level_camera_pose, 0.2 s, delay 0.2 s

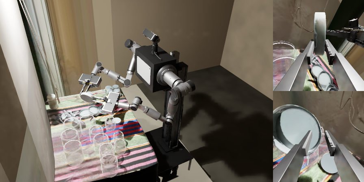R -403 1036 1480, -30 31 -90, -95 1 32, 26. L -308 1051 1428, -95 0 33, 30 -40 87, 21. Base. Head 0 52. Camera 1335, 0 56 83, 100 0 0
R399759620470531410405501532026 L423763607405500533530460587021 B500500500 E500500

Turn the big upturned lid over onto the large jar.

R402752628470531410405500532071 L423763607405500533530460587008
